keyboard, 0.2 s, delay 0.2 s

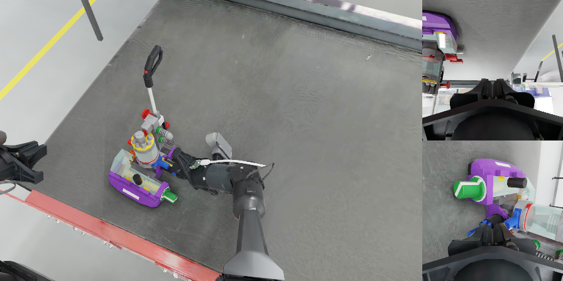R -81 698 308, -69 62 37, -55 -79 28, 0. L -382 581 308, 33 57 75, -92 1 39, 0. Camera 760, 0 87 49, 100 0 0

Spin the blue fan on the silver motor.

-
